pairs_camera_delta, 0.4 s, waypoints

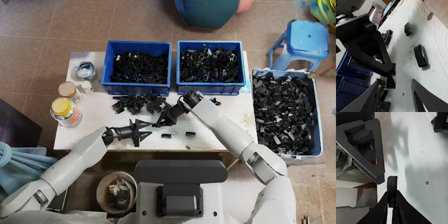R -44 57 1271, -74 53 40, 13 -48 87, 12. L -88 79 1263, 93 -15 33, -3 89 46, 45. Camera 1268, -2 -38 -92

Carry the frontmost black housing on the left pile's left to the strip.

R: position x=+4 y=+4 z=-2 rotation rx=-1.5 ry=-1.0 rz=-1.2 grip=-12 | L: position x=+6 y=-3 z=+2 rotation rx=+0.3 ry=-0.6 rz=+0.1 grip=+1
